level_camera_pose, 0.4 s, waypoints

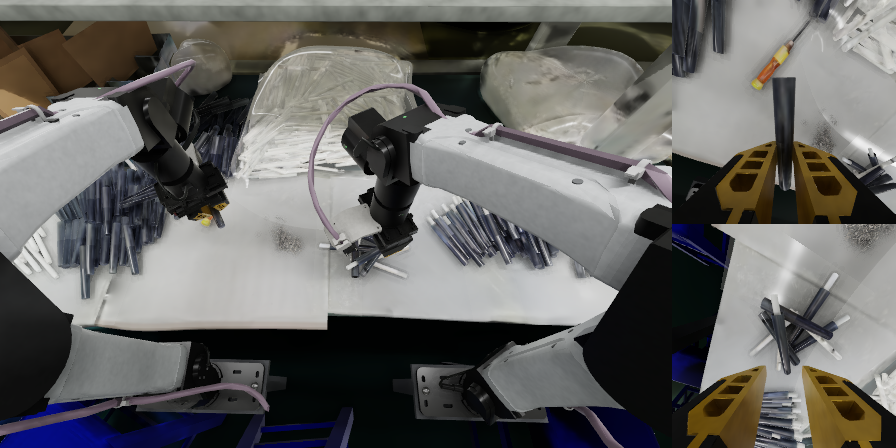R 74 473 230, -4 100 -1, -43 0 90, 34. L -236 461 287, 2 99 11, 86 -8 51, 13. Camera 573, -1 88 48, 100 1 0
R519618308496600499457500590034 L441615322502599511586492551013

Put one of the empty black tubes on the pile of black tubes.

R517622306495600496449501586033 L402616322494598520594499533000
